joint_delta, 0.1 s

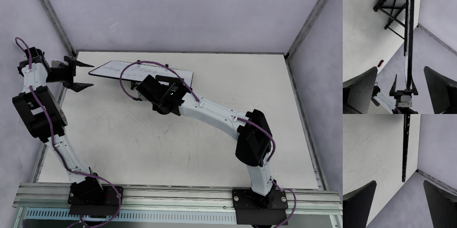R joints 57 115 106 -51 43 -37, 353 2 215, 77 -6 -64, 63 -10 77, 77. L joints 28 121 102 -54 55 -44, 448 372 184, 53 -64 -55, 63 -14 77, 74. Camera -174 14 960, 50 2 -87, 2 -100 0

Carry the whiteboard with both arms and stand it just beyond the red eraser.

R509514513507523501501 L498501516467546516501
